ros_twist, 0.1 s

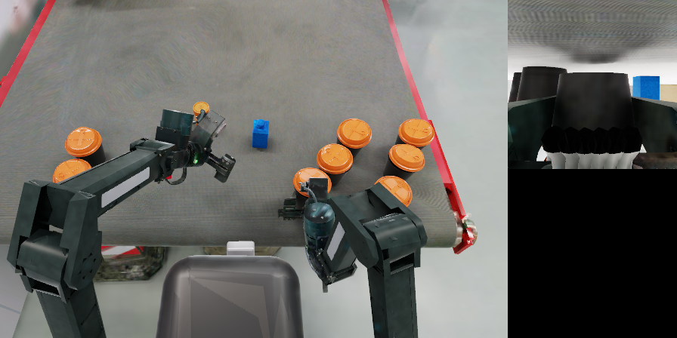R 437 -148 42, 93 1 -37, -2 100 -1, 67. L 485 89 141, 55 -42 -72, 60 80 -1, 87. Camera -17 -1 842, 55 0 -84, 2 -100 2

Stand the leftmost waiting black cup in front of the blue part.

right_twist: {linear: {x: 0.067, y: 0.274, z: 0.001}, angular: {x: -0.01, y: -0.01, z: 0.95}}
right_gripper: {position: 0.056}
left_twist: {linear: {x: 0.000, y: 0.000, z: 0.000}, angular: {x: 0.00, y: 0.00, z: 0.00}}
left_gripper: {position: 0.087}
